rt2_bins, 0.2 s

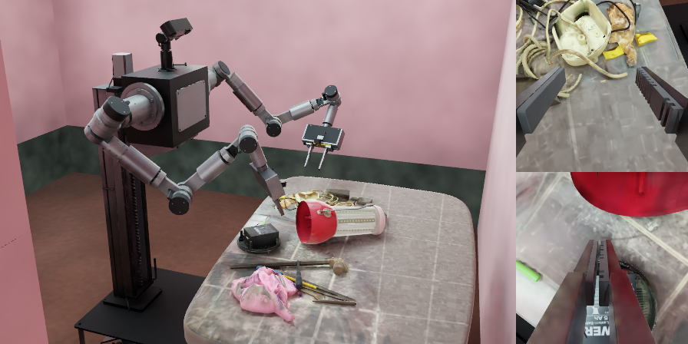R 442 -75 109, 29 26 -92, 63 -78 -2, 3. L 433 387 118, -12 -67 -74, -99 17 0, 54. Camera 940 -1679 862, -32 88 -34, 94 34 0

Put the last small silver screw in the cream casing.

0 119 154 126 132 123 136 255 128 128 128 128 128 128 103
